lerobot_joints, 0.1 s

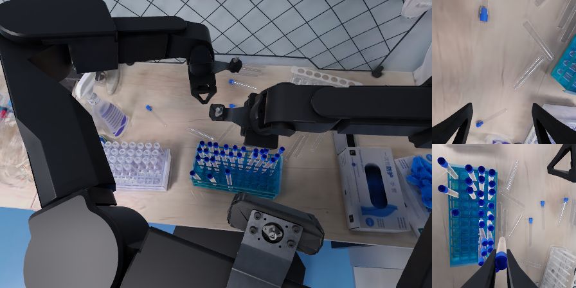R joints -101 15 96 -117 -83 -2 66, 425 72 229, 18 32 -93, 95 20 25, 11. L joints 101 -44 -118 91 95 -19 -72, 554 237 137, -8 0 -100, -88 -46 7, 65. Torso joints 120. Base. Camera 160 35 722, 39 17 -91, 33 -94 -4
{"right_j1.pos": -100.7, "right_j2.pos": 14.6, "right_j3.pos": 96.1, "right_j4.pos": -117.3, "right_j5.pos": -83.1, "right_j6.pos": -1.6, "right_j7.pos": 66.3, "right_grip.pos": 11, "left_j1.pos": 101.2, "left_j2.pos": -44.4, "left_j3.pos": -117.9, "left_j4.pos": 91.1, "left_j5.pos": 95.4, "left_j6.pos": -19.4, "left_j7.pos": -72.1, "left_grip.pos": 65, "t1.pos": 120.0, "forward.pos": 0.0, "left.pos": 0.0, "turn_left.pos": 0.0}

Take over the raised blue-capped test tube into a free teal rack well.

{"right_j1.pos": -99.4, "right_j2.pos": 15.8, "right_j3.pos": 94.6, "right_j4.pos": -119.8, "right_j5.pos": -86.2, "right_j6.pos": -3.7, "right_j7.pos": 65.0, "right_grip.pos": 0, "left_j1.pos": 100.3, "left_j2.pos": -48.4, "left_j3.pos": -115.8, "left_j4.pos": 92.2, "left_j5.pos": 88.7, "left_j6.pos": -27.4, "left_j7.pos": -71.4, "left_grip.pos": 66, "t1.pos": 120.0, "forward.pos": 0.0, "left.pos": 0.0, "turn_left.pos": 0.0}
